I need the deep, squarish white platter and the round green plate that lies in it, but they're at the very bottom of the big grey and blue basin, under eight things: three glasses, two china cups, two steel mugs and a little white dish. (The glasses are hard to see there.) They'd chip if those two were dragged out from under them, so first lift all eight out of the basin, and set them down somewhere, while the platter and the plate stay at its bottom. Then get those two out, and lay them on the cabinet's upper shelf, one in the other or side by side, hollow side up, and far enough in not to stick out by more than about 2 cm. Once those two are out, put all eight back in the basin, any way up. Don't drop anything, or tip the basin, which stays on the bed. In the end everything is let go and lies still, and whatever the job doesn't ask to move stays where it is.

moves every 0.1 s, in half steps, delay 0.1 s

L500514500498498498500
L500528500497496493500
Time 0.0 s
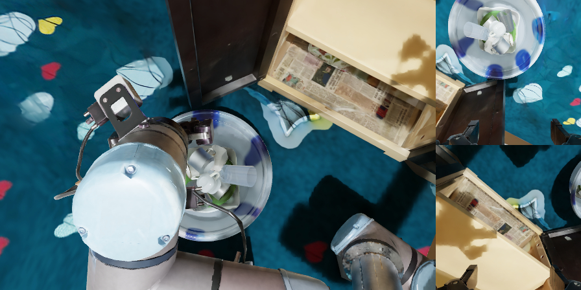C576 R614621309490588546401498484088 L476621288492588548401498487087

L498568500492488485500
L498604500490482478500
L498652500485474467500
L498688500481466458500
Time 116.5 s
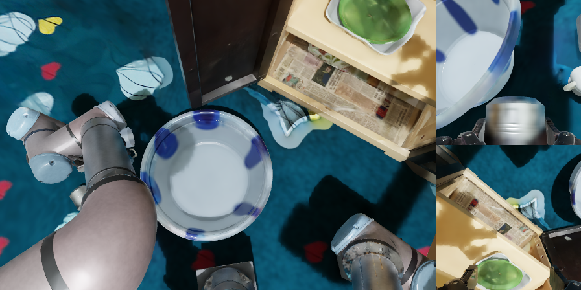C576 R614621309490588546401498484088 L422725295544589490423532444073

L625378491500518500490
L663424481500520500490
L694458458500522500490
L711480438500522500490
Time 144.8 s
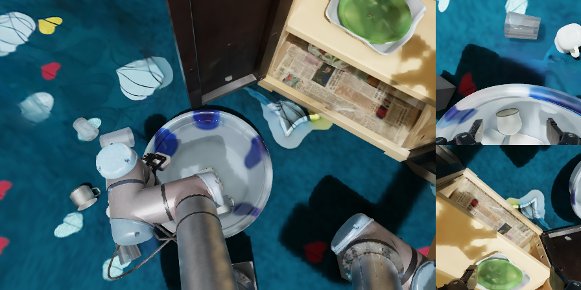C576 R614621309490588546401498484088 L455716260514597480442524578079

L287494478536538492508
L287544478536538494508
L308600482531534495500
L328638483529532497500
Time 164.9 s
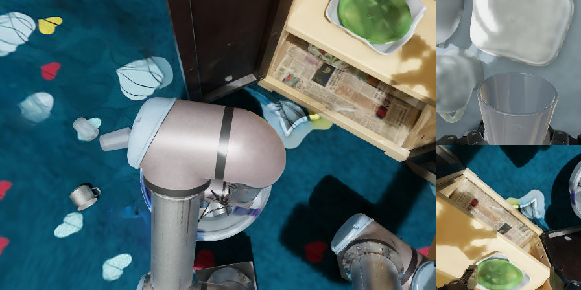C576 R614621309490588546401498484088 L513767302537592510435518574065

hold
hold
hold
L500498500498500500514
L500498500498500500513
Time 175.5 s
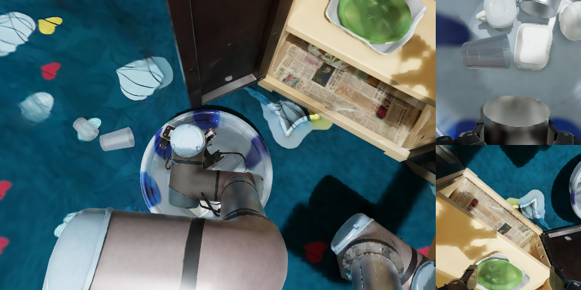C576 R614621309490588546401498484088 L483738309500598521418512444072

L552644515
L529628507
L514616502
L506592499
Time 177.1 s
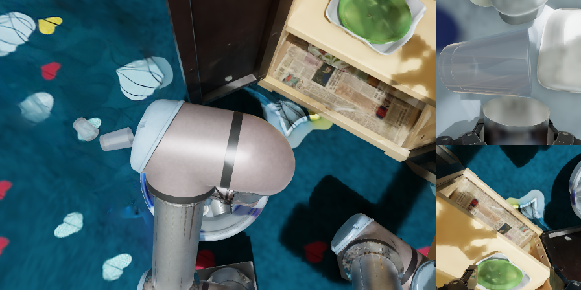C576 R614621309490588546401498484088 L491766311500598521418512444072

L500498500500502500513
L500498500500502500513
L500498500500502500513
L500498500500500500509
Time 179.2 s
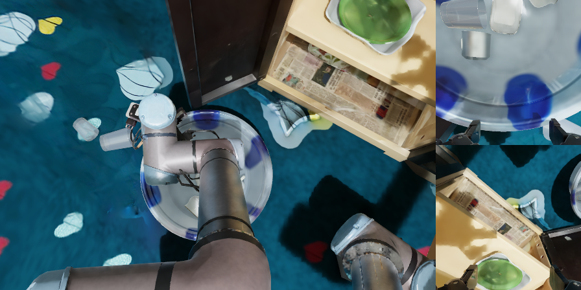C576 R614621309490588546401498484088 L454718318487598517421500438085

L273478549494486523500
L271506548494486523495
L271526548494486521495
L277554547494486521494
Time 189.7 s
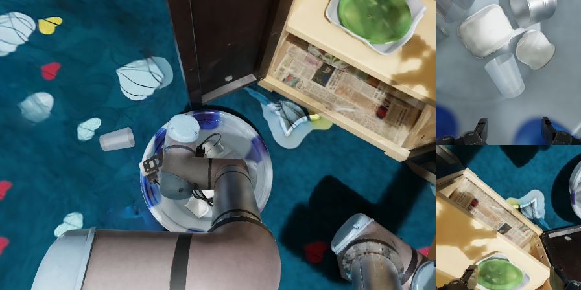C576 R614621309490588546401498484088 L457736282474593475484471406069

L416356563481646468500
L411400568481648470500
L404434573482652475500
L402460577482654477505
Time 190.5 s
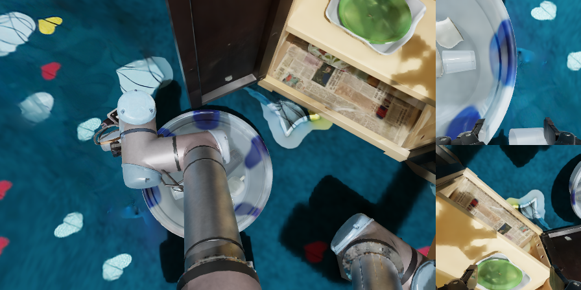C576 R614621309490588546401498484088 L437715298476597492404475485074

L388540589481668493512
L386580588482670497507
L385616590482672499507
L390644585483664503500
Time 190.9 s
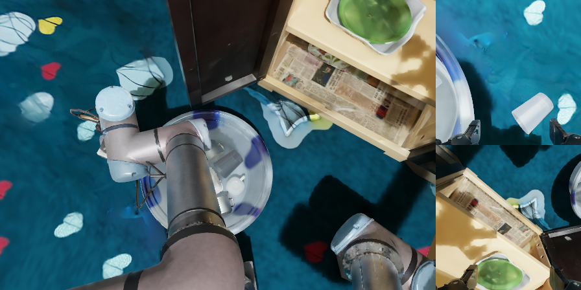C576 R614621309490588546401498484088 L425718307477597500412479543085

L395664580485656504500
L409662568487634506500
L424652556491612505500
L445622539493578505500
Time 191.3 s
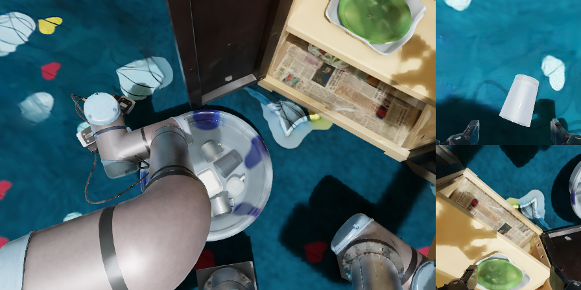C576 R614621309490588546401498484088 L414733316478597508452483586087

L463590524497548504500
L479558515498524502500
L488534508500512500500
L495520503
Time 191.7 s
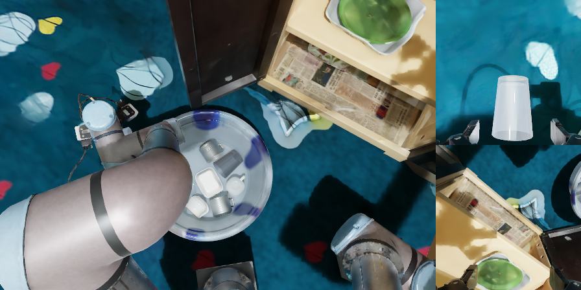C576 R614621309490588546401498484088 L409745320479597511476484596087

L498510502
L500506500
hold
hold
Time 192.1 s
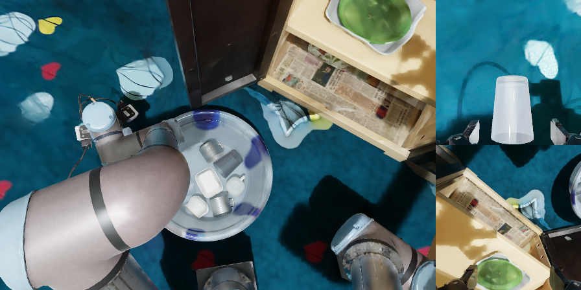C576 R614621309490588546401498484088 L408747320480597512477484596087

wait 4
L498514502
L495526503
L488552508
L484574511
L482588513
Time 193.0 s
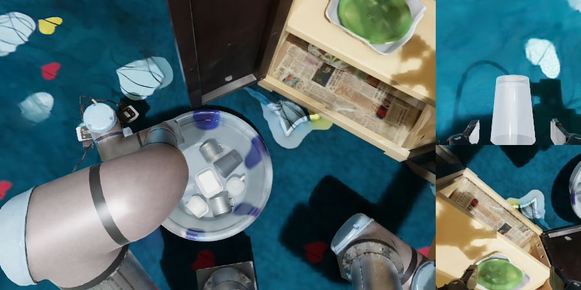C576 R614621309490588546401498484088 L408750321480597512478484596087

L480594513
L482588511
L482580509
L487562508
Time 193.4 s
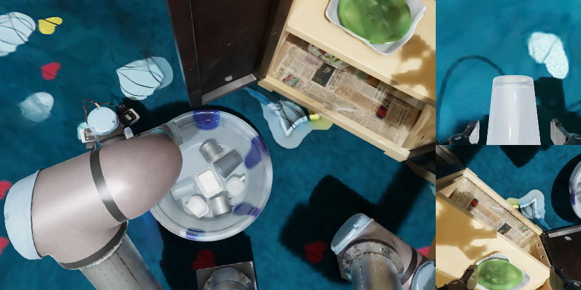C576 R614621309490588546401498484088 L405761322480597512478484596087

L491546507
L493528503
L496516501
L498506502500500502460
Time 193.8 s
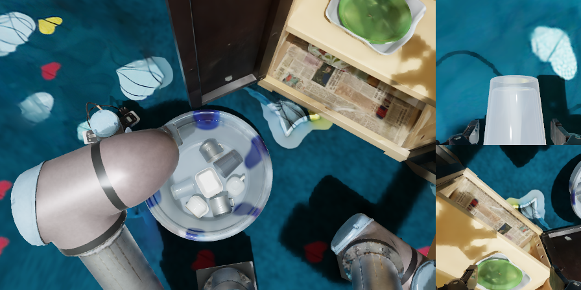C576 R614621309490588546401498484088 L404767323480597512478484596087

L500502500500500502460
L500498500500500502460
hold
L502498500498500500460
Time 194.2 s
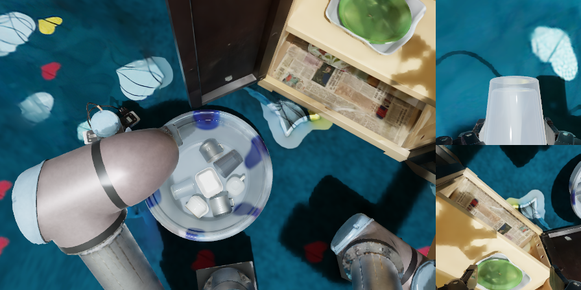C576 R614621309490588546401498484088 L404768323479597512478484596071

L502498500498500500460
L502498500498500500460
L502498500500500500460
hold
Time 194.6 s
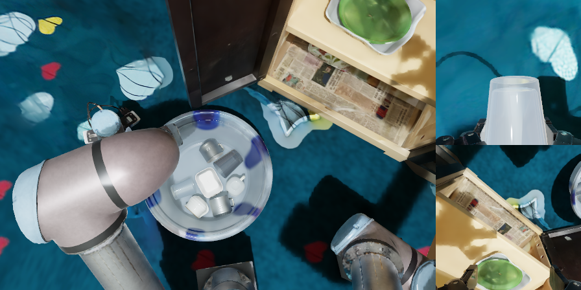C576 R614621309490588546401498484088 L404768323479597511478484596070

hold
hold
hold
hold
L500486500
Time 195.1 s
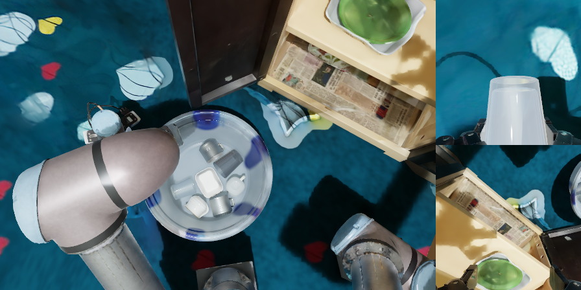C576 R614621309490588546401498484088 L404768323479597511478484596070

L500472500
L502434502
L506400503500498500490
L517354507500494500490
L529320511500490498490
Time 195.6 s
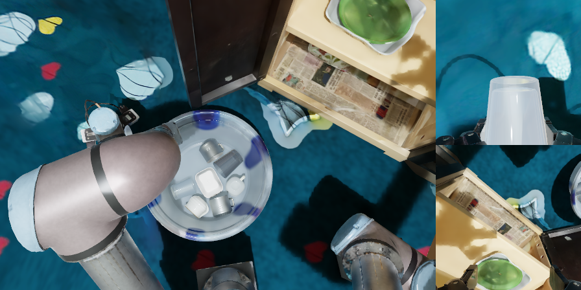C576 R614621309490588546401498484088 L404761323479597511477484596070

L538294513500488500490
L546280514500486500490
L561280510498484500490
L576282507498482500490
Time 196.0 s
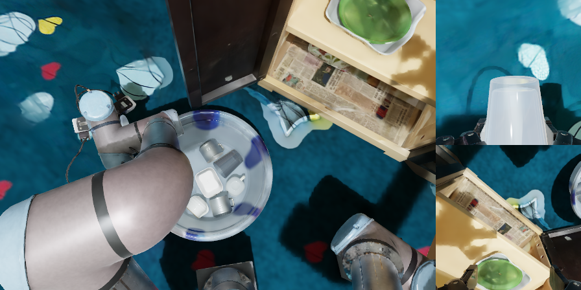C576 R614621309490588546401498484088 L409738325479597510473484595070

L602320497498480500490
L624356486500478500490
L652404463500474500490
L676444441500472500490
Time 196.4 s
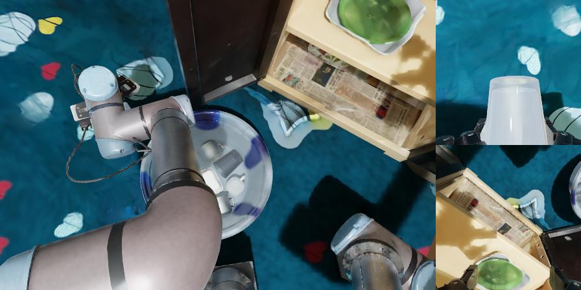C576 R614621309490588546401498484088 L420715325479597508465485592070

L691470417500470500490
L698486400500470500490
L694510387500468502490
L688528382500468502490
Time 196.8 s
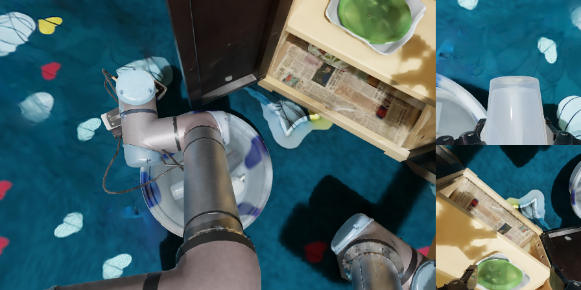C576 R614621309490588546401498484088 L443710316478597505454485588070

L658576395500470502490
L629618410500472502490
L586660437500476502490
L551692460500478502490
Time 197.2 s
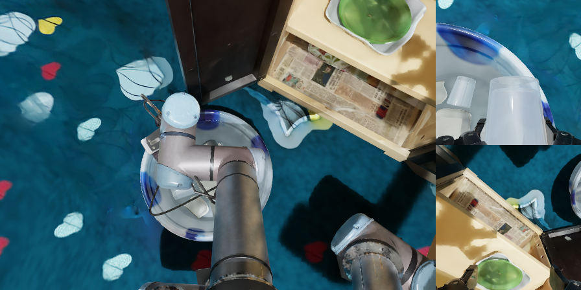C576 R614621309490588546401498484088 L463718304477597502443485581070

L526698476500482502490
L513694486500486500490
L503674492500490500490
L501654494
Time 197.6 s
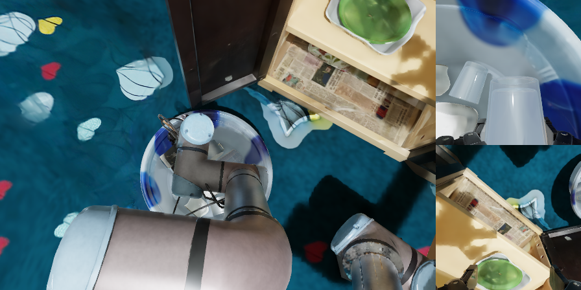C576 R614621309490588546401498484088 L468741300477597500437484576070

L501632496
L498616498
L500592498
L500570500
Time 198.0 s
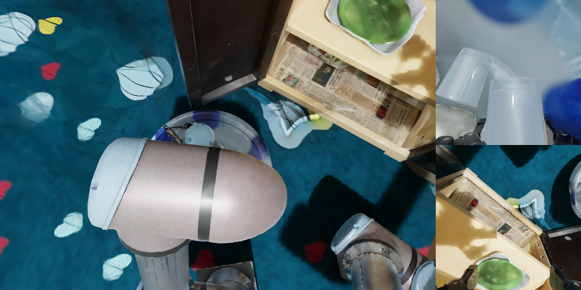C576 R614621309490588546401498484088 L468758300477597500436485575070

L500546500
L500528502
L500516502
L500508502
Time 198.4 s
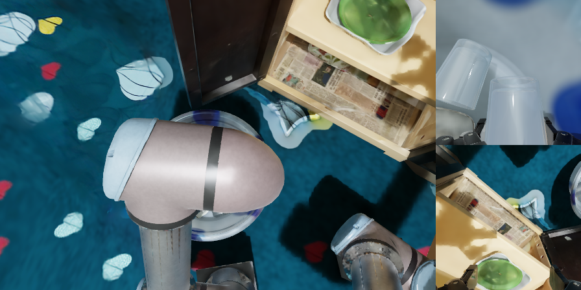C576 R614621309490588546401498484088 L468764299477597500436485575070

L500504502
hold
hold
hold
L500500502500500500514
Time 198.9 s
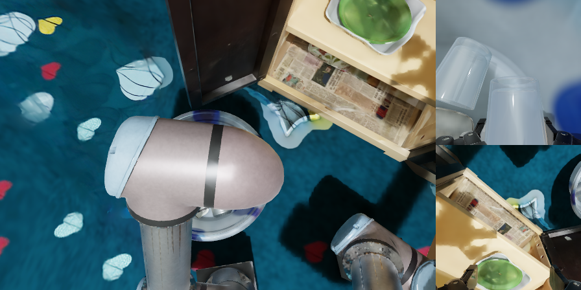C576 R614621309490588546401498484088 L468765300477597500436485575070

L500500500500500500513
L498500500500500500513
L498500500500500500513
L498500500500500500509
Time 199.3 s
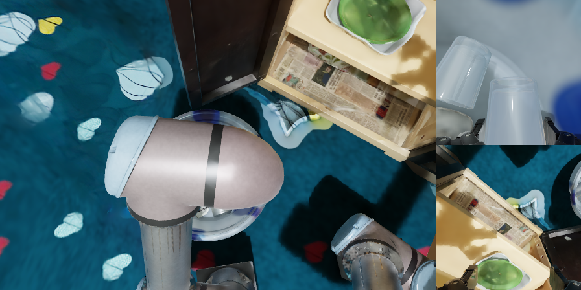C576 R614621309490588546401498484088 L468765300477597500436485575078

L498500500
L500500500
hold
L504488499
L506476499
L512440498
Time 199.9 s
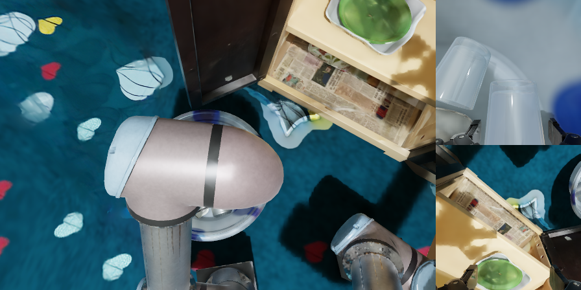C576 R614621309490588546401498484088 L468765300477597500436485575083

L520406499
L520362499
L518326499
L522302492501500492500
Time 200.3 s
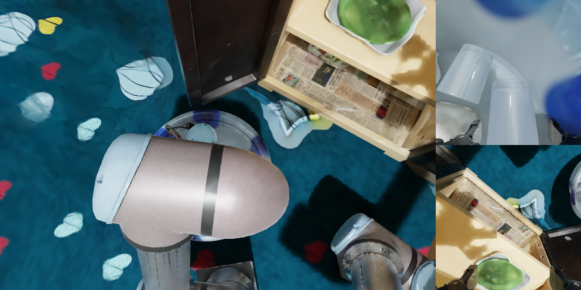C576 R614621309490588546401498484088 L470755300477597500436485575083

L525286484500500486500
L533294473500500476500
L538304468499500467500
L538330468500500465500
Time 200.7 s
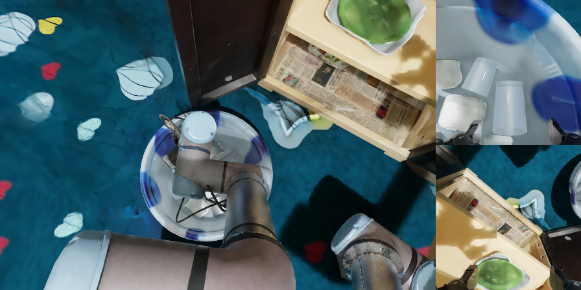C576 R614621309490588546401498484088 L473731299482598500435488575083

L538354468499500467500
L531390475500500474505
L523418482501500480505
L516448489500500486505
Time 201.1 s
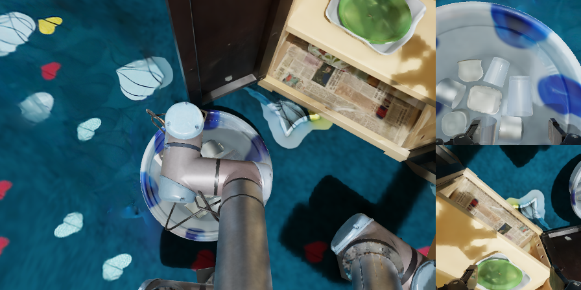C576 R614621309490588546401498484088 L477713295495600500434497575083

L509468493501500492505
L505482497
L502490498
L502494498
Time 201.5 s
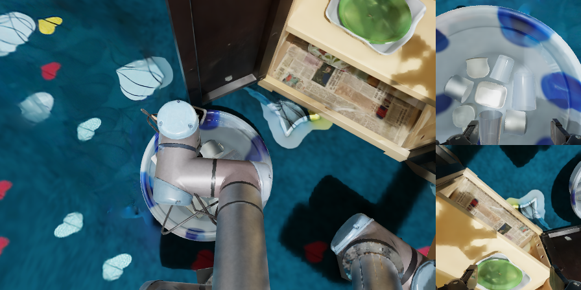C576 R614621309490588546401498484088 L479708294499600500434500575087

L502496500
hold
hold
hold
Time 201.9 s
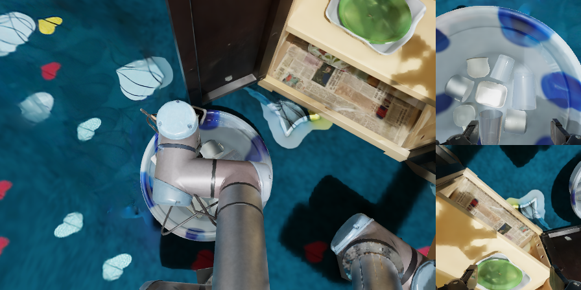C576 R614621309490588546401498484088 L479707294499600500434500575087

hold
hold
hold
hold
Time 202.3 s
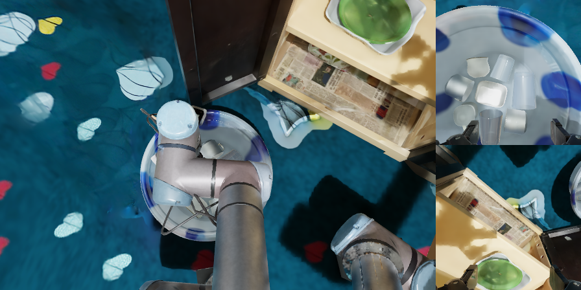C576 R614621309490588546401498484088 L479707294500600500434499575087

hold
hold
hold
hold
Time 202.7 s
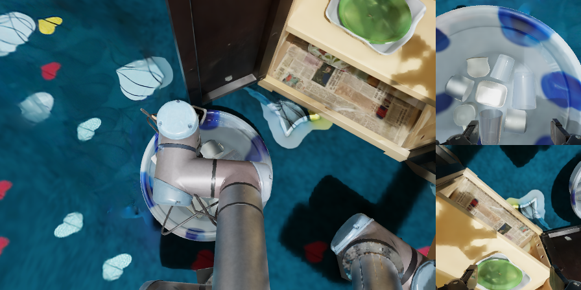C576 R614621309490588546401498484088 L479707294500600500434499575087

hold
hold
hold
hold
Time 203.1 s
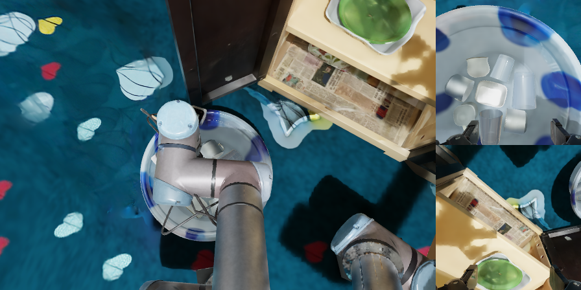C576 R614621309490588546401498484088 L479707294500600500434499575087

done
